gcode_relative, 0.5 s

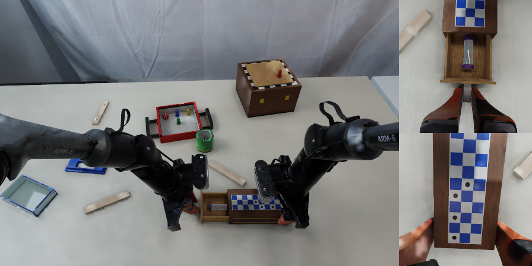R 214 -212 28, 0 18 -98, 100 -1 0, 70. L 220 -13 24, -1 -43 -90, -100 3 0, 10. Camera -75 -37 592, 68 0 -73, -3 -100 -3

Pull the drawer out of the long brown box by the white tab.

T1 G91 G1 X0.0 Y0.0 Z0.0 A0.0 B0.0 C0.0 S29.3
T2 G91 G1 X1.9 Y28.8 Z0.6 A0.0 B0.0 C0.0 S0.0
